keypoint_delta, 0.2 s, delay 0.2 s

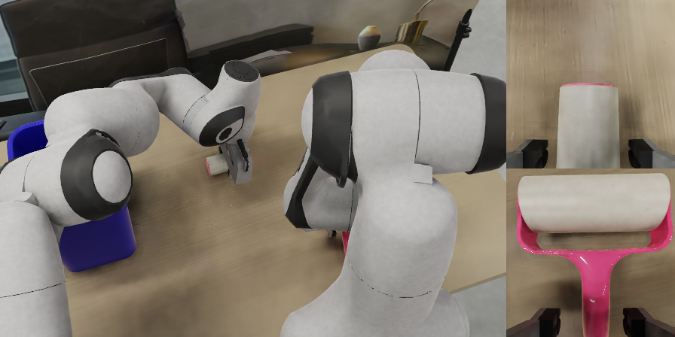R 195 1051 572, 1 100 -8, 99 0 15, 48. L -59 1071 764, -13 99 -5, -32 0 95, 60. Camera 1098, 0 82 57, 100 0 0

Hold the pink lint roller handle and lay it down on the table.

R503522507496499495504499501 L500500500499500504501500496
